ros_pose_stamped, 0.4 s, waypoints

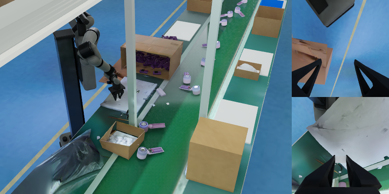R 161 -280 57, 0 -1 -100, 99 17 0, 30. L 111 421 7, 0 1 -100, -82 57 0, 89. Base. Camera -426 -2120 1449, 33 74 -58, 92 -40 0
right_pose: {position: {x: 0.1613, y: -0.2795, z: 0.0569}, orientation: {x: 0.646, y: 0.763, z: -0.003, w: 0.005}}
right_gripper: {position: 0.0300}
left_pose: {position: {x: 0.1109, y: 0.4211, z: 0.0071}, orientation: {x: -0.462, y: 0.887, z: 0.003, w: 0.003}}
left_gripper: {position: 0.0889}
base: {forward: 0.0000, left: 0.0000, turn_left: 0.000}

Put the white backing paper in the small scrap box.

right_pose: {position: {x: 0.0801, y: -0.4099, z: 0.0769}, orientation: {x: 0.748, y: 0.664, z: -0.003, w: -0.003}}
right_gripper: {position: 0.0276}
left_pose: {position: {x: 0.1107, y: 0.4211, z: 0.0070}, orientation: {x: -0.461, y: 0.887, z: 0.003, w: 0.003}}
base: {forward: 0.0000, left: 0.0000, turn_left: 0.001}
